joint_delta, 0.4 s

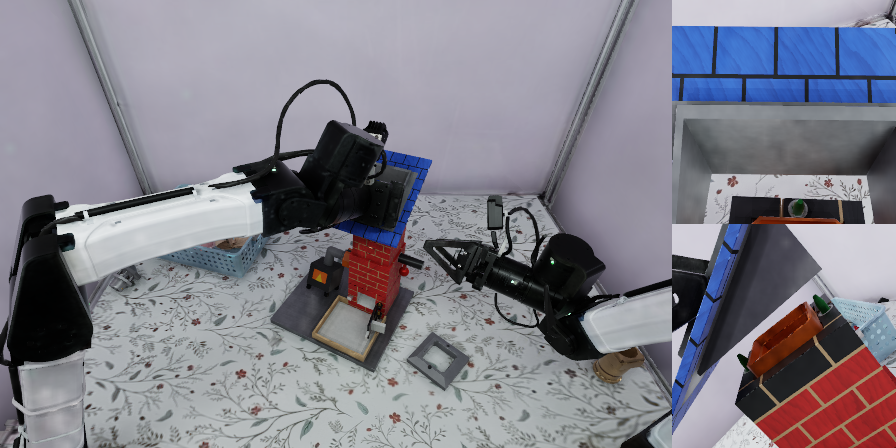R joints 27 86 24 66 -31 40, 300 -145 226, 52 85 7, 70 -38 -61, 93. L joints -58 112 106 -26 -25 -18, 352 -38 298, 77 -44 -46, -47 -88 4, 80. Camera -184 17 678, 77 1 -64, 1 -100 -1

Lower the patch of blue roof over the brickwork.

R500500500500500500501 L499496486513498498490
